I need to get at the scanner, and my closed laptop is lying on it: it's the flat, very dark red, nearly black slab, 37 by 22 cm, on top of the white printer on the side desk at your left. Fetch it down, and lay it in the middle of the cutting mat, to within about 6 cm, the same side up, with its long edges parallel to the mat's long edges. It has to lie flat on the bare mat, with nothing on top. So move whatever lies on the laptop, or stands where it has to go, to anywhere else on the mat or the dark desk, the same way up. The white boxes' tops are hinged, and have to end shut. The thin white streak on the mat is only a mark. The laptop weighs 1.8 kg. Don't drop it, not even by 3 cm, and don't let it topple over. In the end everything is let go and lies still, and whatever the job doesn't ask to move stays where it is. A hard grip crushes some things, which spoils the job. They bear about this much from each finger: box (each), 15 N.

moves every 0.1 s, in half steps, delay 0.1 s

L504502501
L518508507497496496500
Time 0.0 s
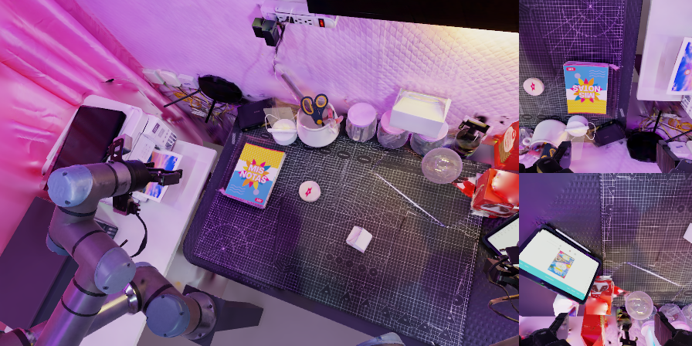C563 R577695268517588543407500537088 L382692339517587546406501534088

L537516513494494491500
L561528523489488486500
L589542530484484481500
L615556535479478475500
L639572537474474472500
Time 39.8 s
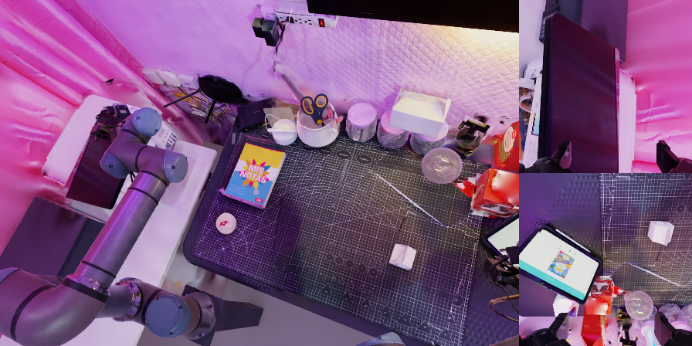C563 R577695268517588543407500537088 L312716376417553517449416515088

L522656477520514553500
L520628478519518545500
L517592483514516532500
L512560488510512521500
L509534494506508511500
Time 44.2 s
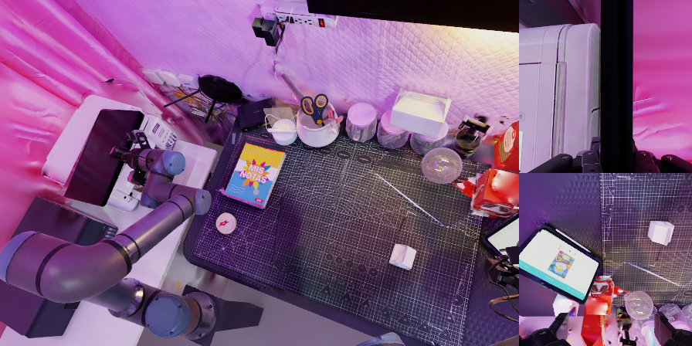C563 R577695268517588543407500537088 L297737379408525529477403508029

L494474499502500500472
L496472499500500500475
L498462498500500500475
L504452497500502500476
L511440496
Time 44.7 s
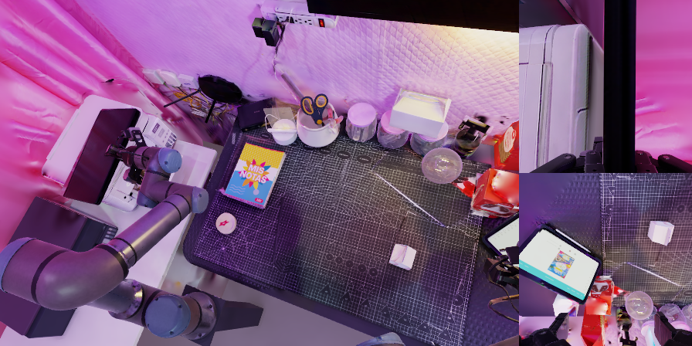C563 R577695268517588543407500537088 L297733379408525529477403508025

L542426484502514502490
L570418472502522502490
L595410464502532502490
L608408455502536502490
L615406452502538502490
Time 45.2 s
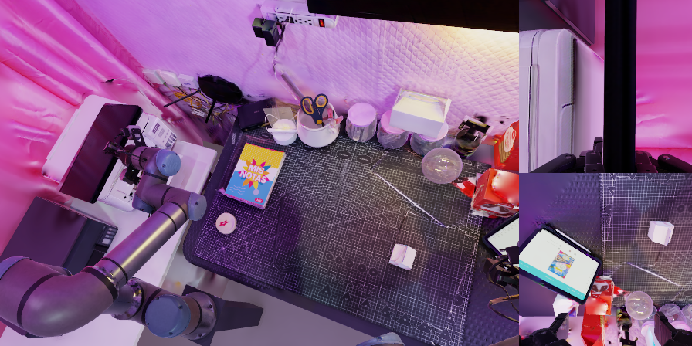C563 R577695268517588543407500537088 L304723376410525537477403510025

L619406449502540502490
L621408449502540502490
L621408449502540500490
L623408448502542500490
L623408448502542500490
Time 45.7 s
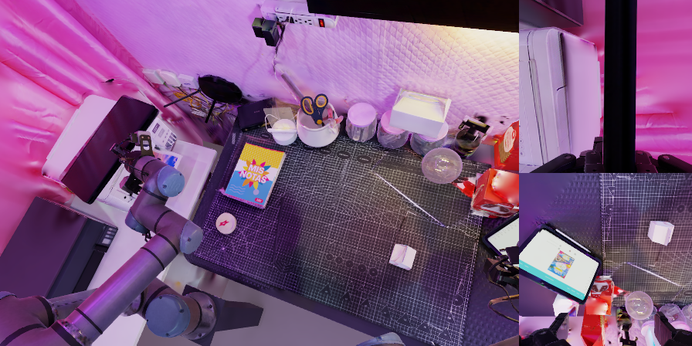C563 R577695268517588543407500537088 L322710369420525555480403514025

L592428458502532500490
L560450472502522500490
L534468483502512500490
L515480491
L506486497
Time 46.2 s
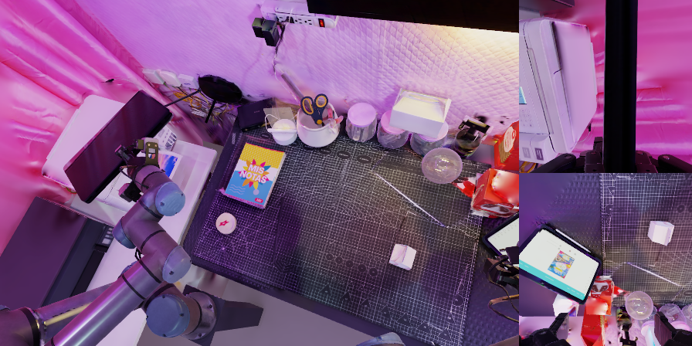C563 R577695268517588543407500537088 L335701364429525566482403517025

L502490498
L500492500
L500494500
L498496500
hold
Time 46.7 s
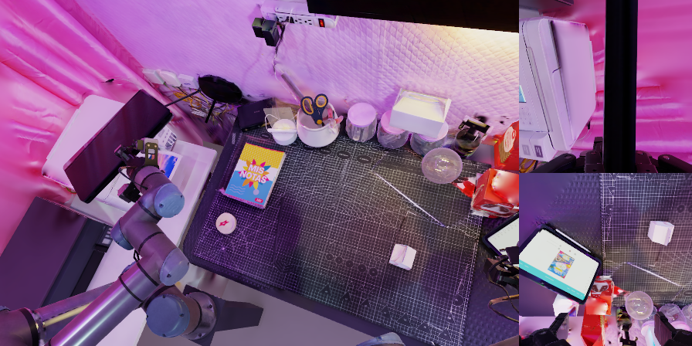C563 R577695268517588543407500537088 L336699363430525567482403517025

hold
hold
hold
hold
hold
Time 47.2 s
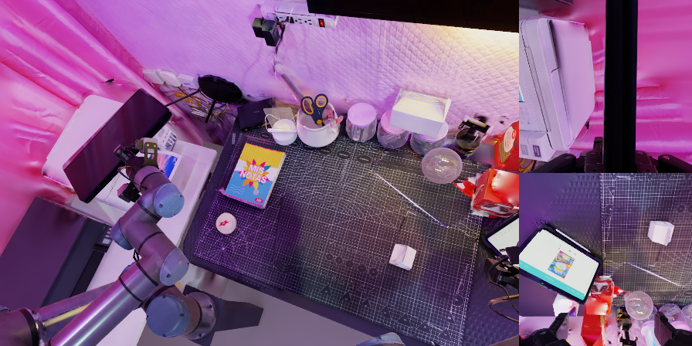C563 R577695268517588543407500537088 L336699363430524567482403516025

hold
L511504502
L536508507500508500490
L576514512500518500490
L627518517500530500490
L678528517500542500490
L725534508500552500490
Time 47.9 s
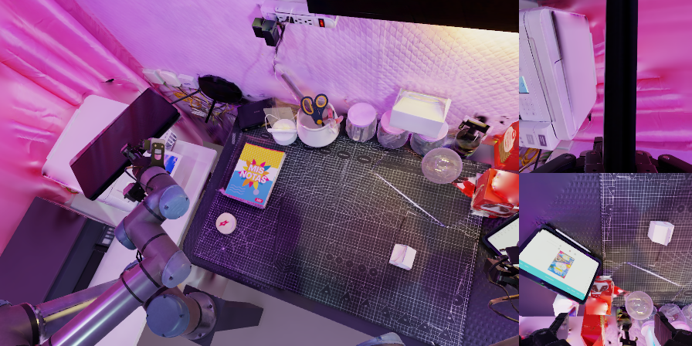C563 R577695268517588543407500537088 L343701365434524571483403518025

L766542495500562500490
L716534490500550500490
L736538470500556500490
L754540446500560500490
L706532451500550500490
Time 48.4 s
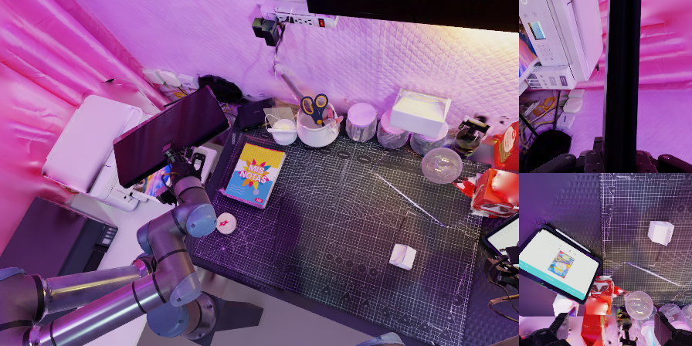C563 R577695268517588543407500537088 L378706364456524587489403522025

L730538426500556500490
L744542401500562500490
L695534414500550500490
L711538387500556500490
L712540364500560500490
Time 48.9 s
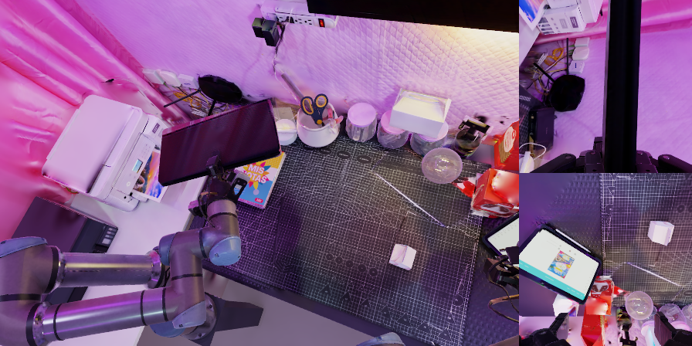C563 R577695268517588543407500537088 L412711354483524596496403524025

L668532387498548500490
L670534368498552500490
L662534355500552500490
L658534344500554500490
L644532345500552500490
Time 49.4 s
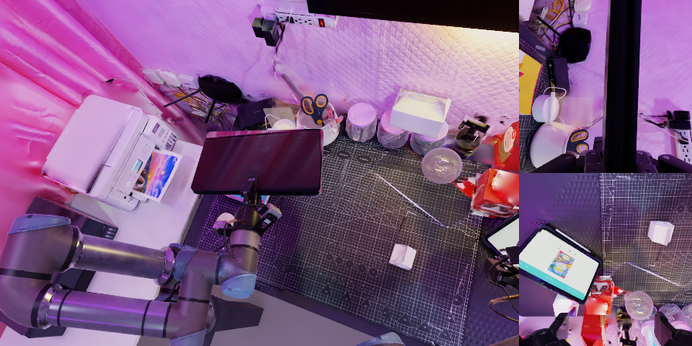C563 R577695268517588543407500537088 L440716335510524597502403524025

L616528362500544500490
L583522393500534500490
L554514429500522500490
L529510458500512500490
L514506477500506500490
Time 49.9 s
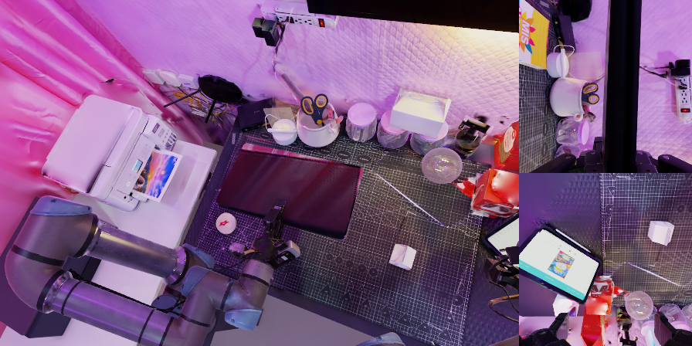C563 R577695268517588543407500537088 L456720317530524592507403523025

L508504488
L503502493
L501500496
hold
hold
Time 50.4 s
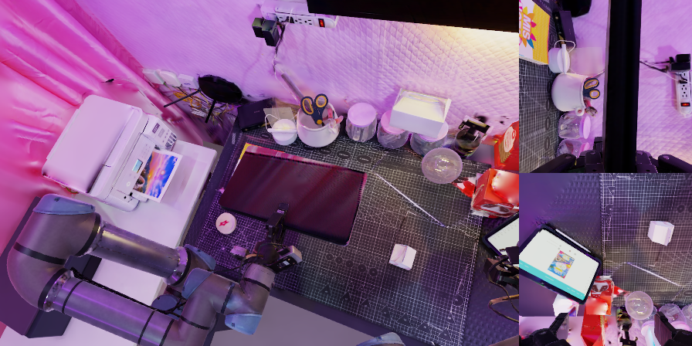C563 R577695268517588543407500537088 L457721315532524592508403523025

hold
hold
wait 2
L502502502
L508506500
L516512497
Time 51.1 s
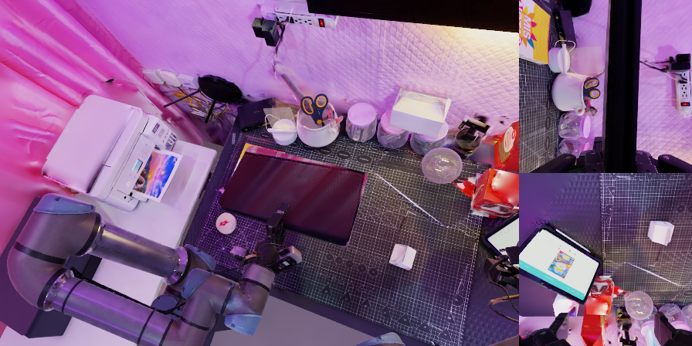C563 R577695268517588543407500537088 L457720314532524592508403523025

L526520495
L535528493
L545538491
L555546490
L561556490498500502490
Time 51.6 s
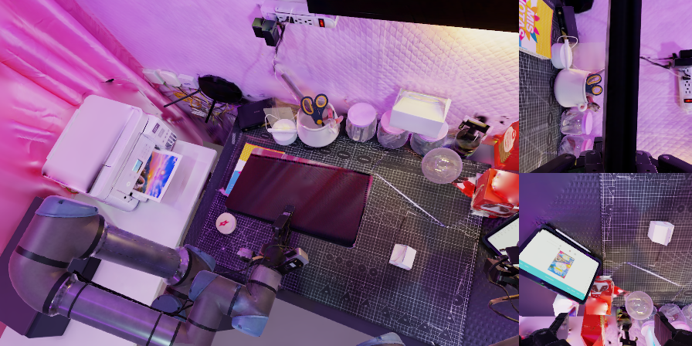C563 R577695268517588543407500537088 L462723313532524592507403523025

L566564492
L566574494
L566582496
L563590498
L560596503
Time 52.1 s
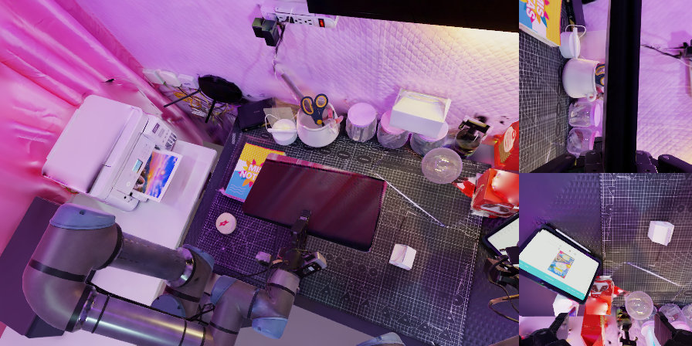C563 R577695268517588543407500537088 L472732312532525591508403524025

L552602506
L547606511
L537608515
L530608517
L520606521
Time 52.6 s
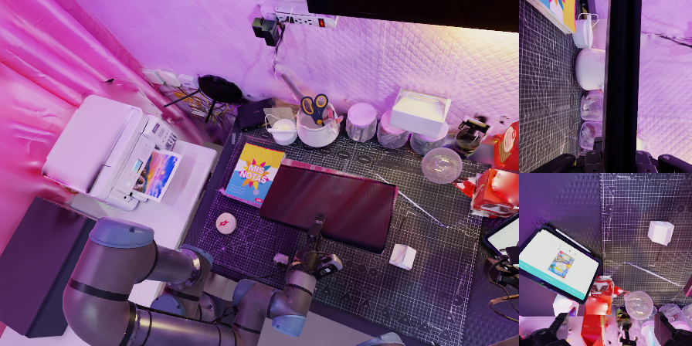C563 R577695268517588543407500537088 L480747312532525591508403524025

L510604522
L502600524
L495594525
L490588524
L486578525502500500490
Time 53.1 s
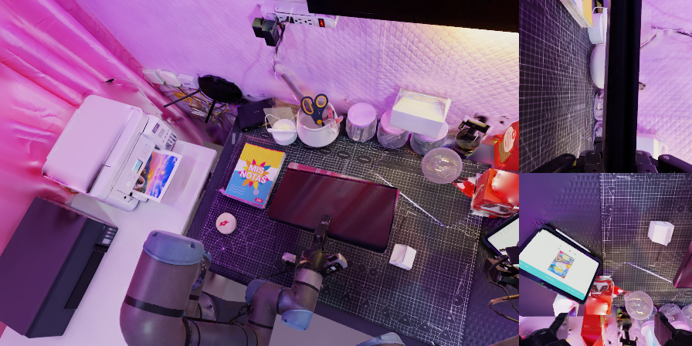C563 R577695268517588543407500537088 L483762315532525591508403524025

L484568521
L481558520
L483546517
L484532513
L488520510
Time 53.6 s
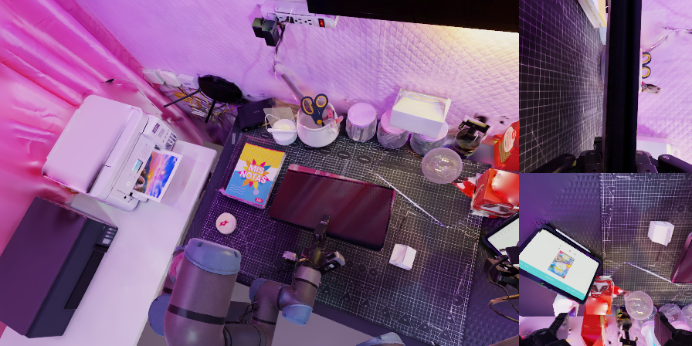C563 R577695268517588543407500537088 L481772318532525591508403524025

L491512508
L493506505
L494504503
L494502503
L496502503
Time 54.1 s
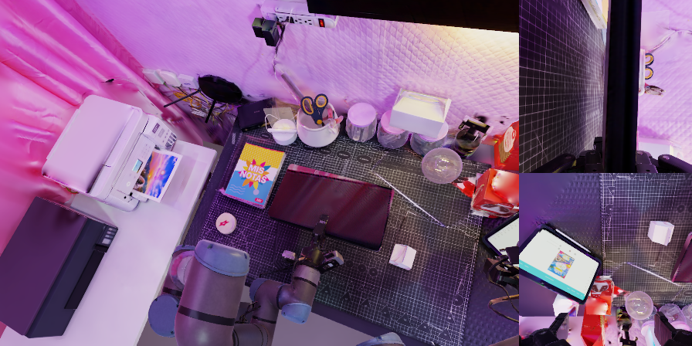C563 R577695268517588543407500537088 L480774319532525591508403524025

hold
hold
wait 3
L500512498
L500524498
L500534498
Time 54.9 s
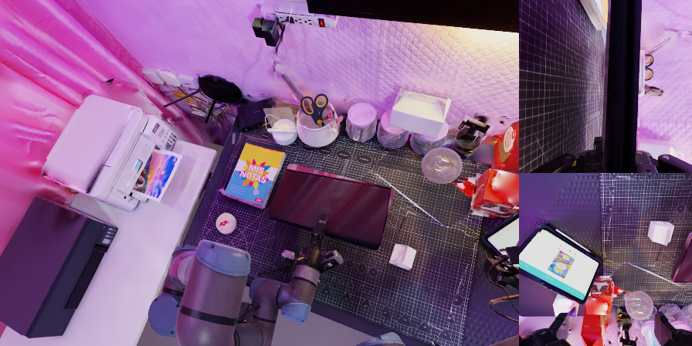C563 R577695268517588543407500537088 L480774319532524592508403523025

L502540498
L502538498
L504534497
L502528500
L502524500
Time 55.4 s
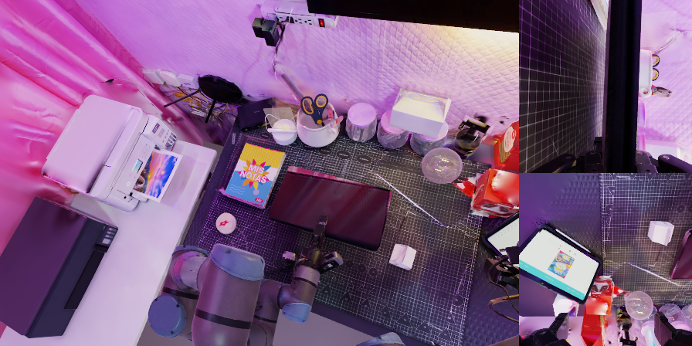C563 R577695268517588543407500537088 L480780319531525592508403523025

L501522494494500501514
L498520488487500505506
L497520482481500508512
L494520479475500509512
L494520477473500509514
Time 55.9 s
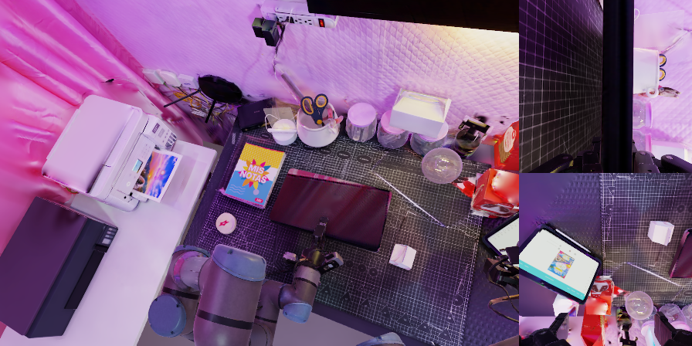C563 R577695268517588543407500537088 L479783319531528591509404527030

L494518477471500510512
L494518477471500510514
L494516479471502510513
L494516481471500510513
L494516481471500510513
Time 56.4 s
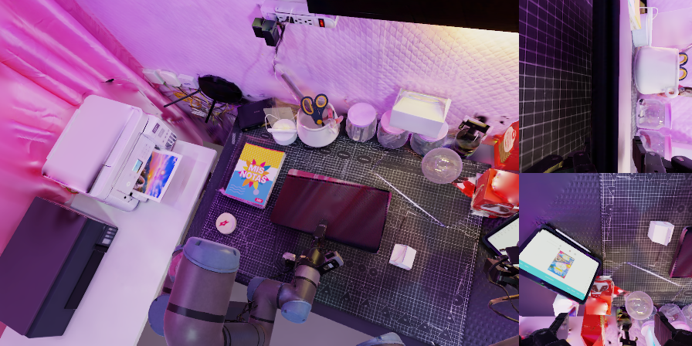C563 R577695268517588543407500537088 L479785315529542586514409540046

L495514483471500510513
L495514485471500510513
L495512485471500510514
L497512486471500510512
L497510486471500510513
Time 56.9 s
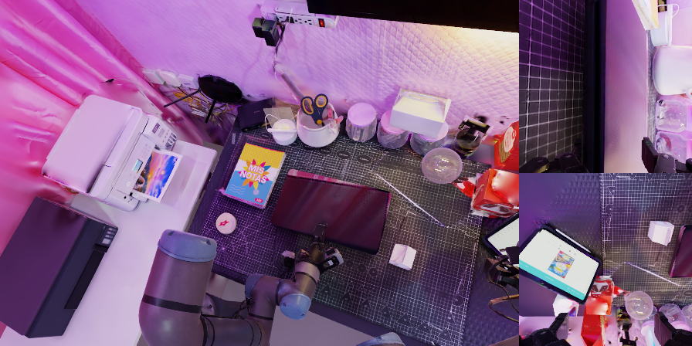C563 R577695268517588543407500537088 L478787313527555579518416552062

L498510488471500510512
L497508486477502508507
L497506486483502505506
L497504484491502504500
L497502486494500501500
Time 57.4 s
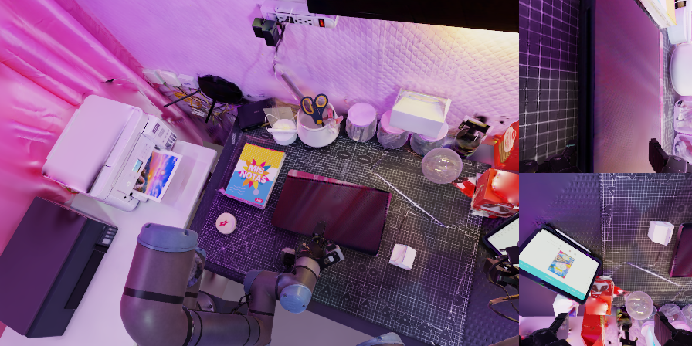C563 R577695268517588543407500537088 L477788312525565572521424562075

L497502486
L497502486
L495502487
L495502487
L495502487
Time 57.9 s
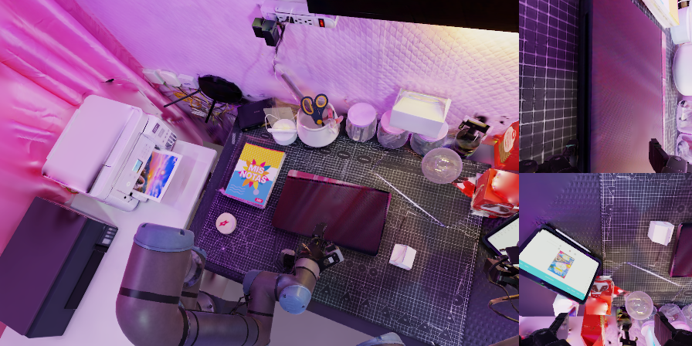C563 R577695268517588543407500537088 L477788310524566571521425563075

L495504487
L496504489
L496504491
L496504491
L496504489
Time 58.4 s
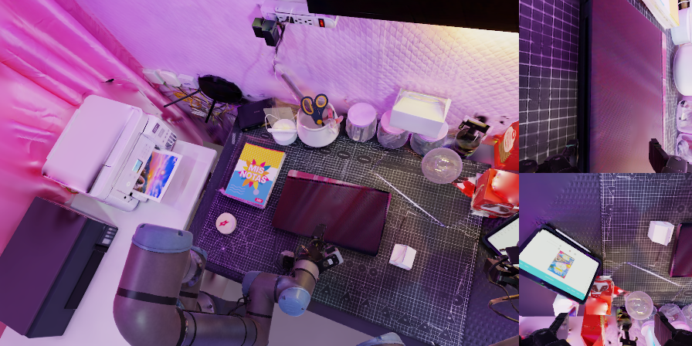C563 R577695268517588543407500537088 L476788309524566571521425563075

L496504489
L496504489
L496504489
L498502490
L499502492
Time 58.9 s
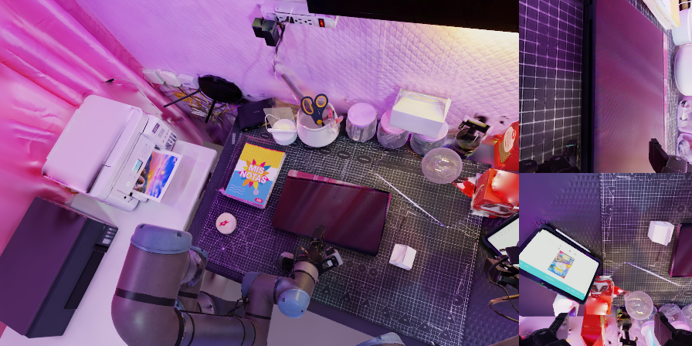C563 R577695268517588543407500537088 L476788308524566571521425563075

L499502494
L499502496
L499504496
L499504496
L500502498
hold
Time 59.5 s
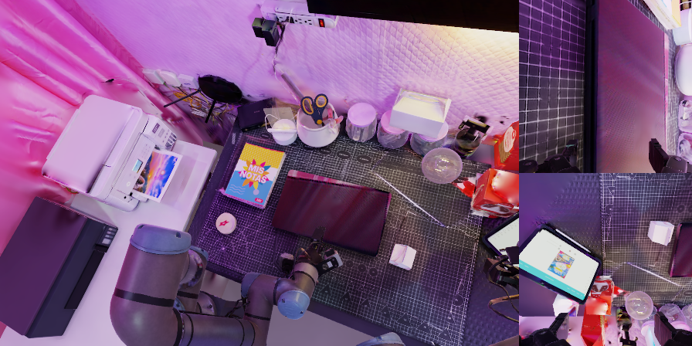C563 R577695268517588543407500537088 L476788307524567570521425563075

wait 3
L496490491
L492480479
L485448464
L481418453
L479392445500500500508
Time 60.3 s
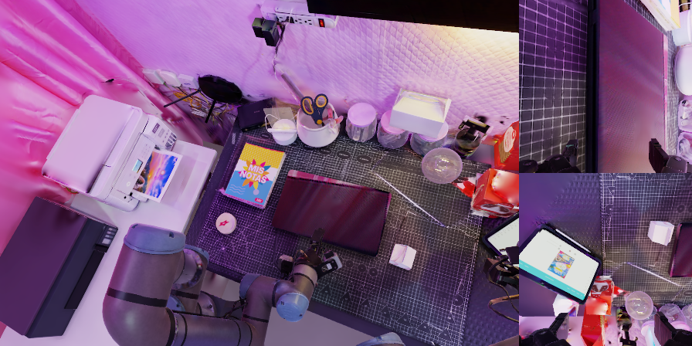C563 R577695268517588543407500537088 L475786305524567570522426563075

L477376441500500500509
L476368439500500500512
L476362439500500500512
L483394454500500500505
L488426468
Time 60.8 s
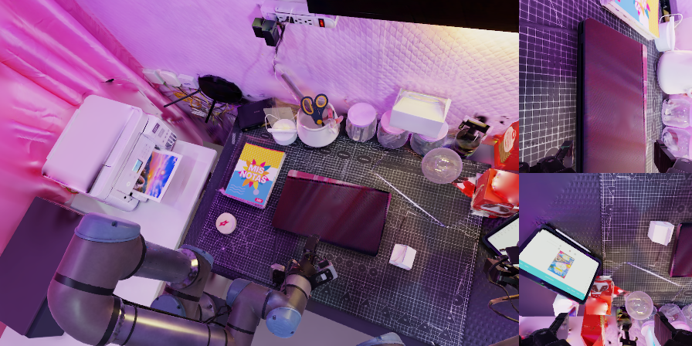C563 R577695268517588543407500537088 L472768296524567570522426563085

L492458481
L496478491
L499490496
L502496498
hold
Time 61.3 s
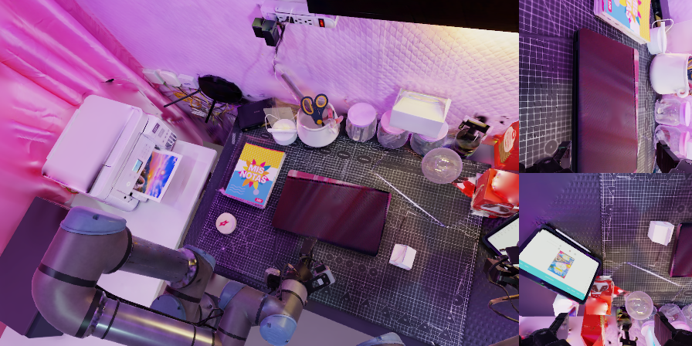C563 R577695268517588543407500537088 L470761293524567570522426563087

hold
hold
hold
hold
hold
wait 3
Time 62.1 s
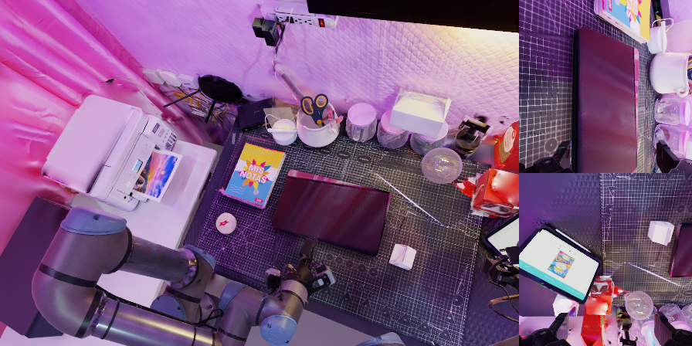C563 R577695268517588543407500537088 L471761293524567570522426563087

hold
hold
hold
hold
hold
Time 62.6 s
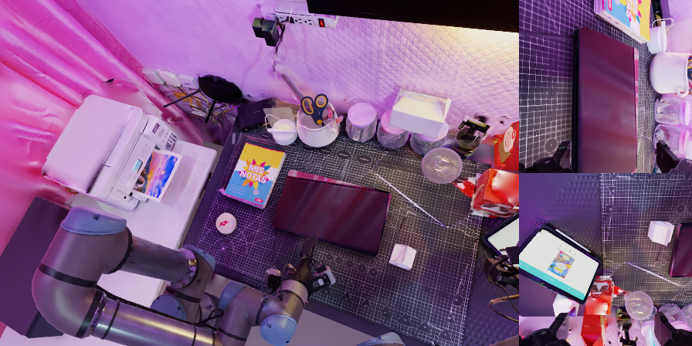C563 R577695268517588543407500537088 L471761293524567570522426563087

hold
hold
hold
hold
hold
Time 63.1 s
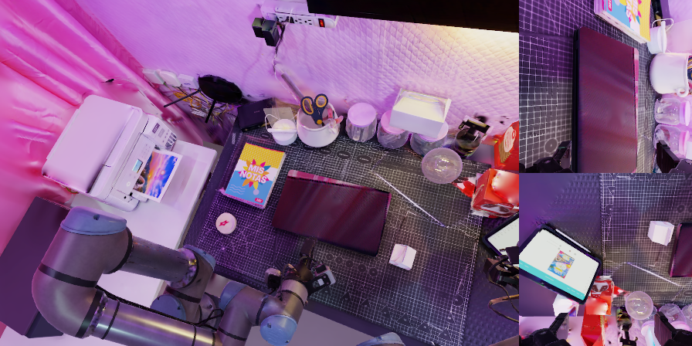C563 R577695268517588543407500537088 L471761293524567570522426563087

done
